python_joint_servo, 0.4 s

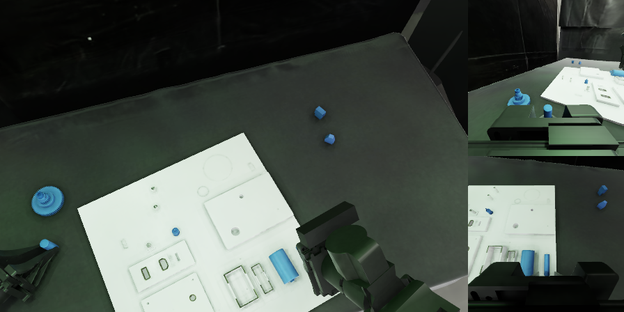R joints 18 58 29 -23 4 6, 232 -180 46, 61 14 -78, 19 -98 -2, 32. L joints 28 123 55 30 80 37, 423 287 17, 57 -81 -10, -82 -58 0, 14. Camera 166 9 772, 40 -15 -90, -32 -95 1
right.servo_j([0.314, 1.009, 0.510, -0.393, 0.062, 0.110])
right.gripper.move(0.032)
left.servo_j([0.484, 2.146, 0.963, 0.526, 1.403, 0.651])
left.gripper.move(0.014)

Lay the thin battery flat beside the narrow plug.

right.servo_j([0.306, 1.227, 0.620, -0.403, 0.063, 0.111])
left.gripper.move(0.010)
